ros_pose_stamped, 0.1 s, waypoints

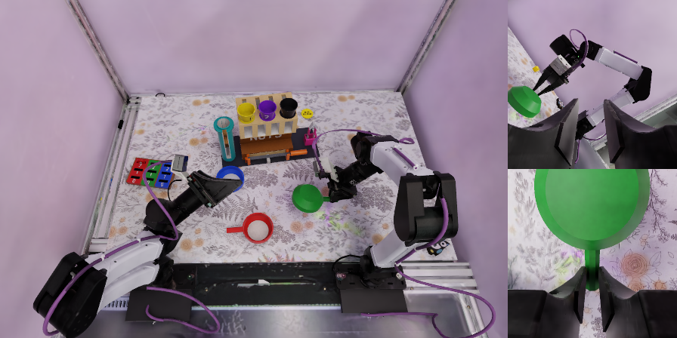R 230 -211 86, -14 62 -77, 99 5 -14, 16. L 185 77 276, 52 -79 34, -53 2 85, 29. Camera -180 15 967, 50 2 -86, 0 -100 -2
right_pose: {position: {x: 0.2298, y: -0.2113, z: 0.0861}, orientation: {x: -0.664, y: -0.667, z: -0.180, w: 0.285}}
right_gripper: {position: 0.0158}
left_pose: {position: {x: 0.1850, y: 0.0770, z: 0.2759}, orientation: {x: 0.575, y: 0.041, z: 0.402, w: 0.712}}
left_gripper: {position: 0.0286}

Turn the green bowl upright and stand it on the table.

right_pose: {position: {x: 0.2199, y: -0.1513, z: 0.1361}, orientation: {x: -0.695, y: -0.529, z: -0.221, w: 0.434}}
right_gripper: {position: 0.0002}
left_pose: {position: {x: 0.1847, y: 0.0768, z: 0.2765}, orientation: {x: 0.578, y: 0.040, z: 0.401, w: 0.710}}
left_gripper: {position: 0.0279}
